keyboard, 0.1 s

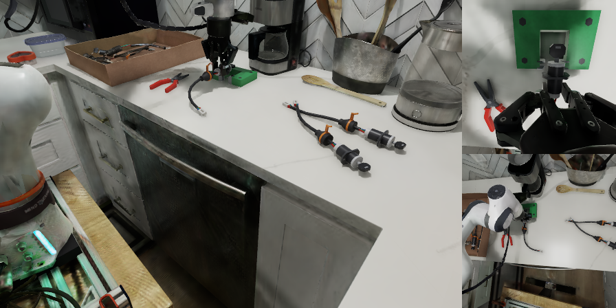R -45 339 953, -4 100 1, 77 4 -64, 27. Camera 392, -1 58 81, 100 2 0

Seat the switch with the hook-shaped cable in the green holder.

> d1 x27
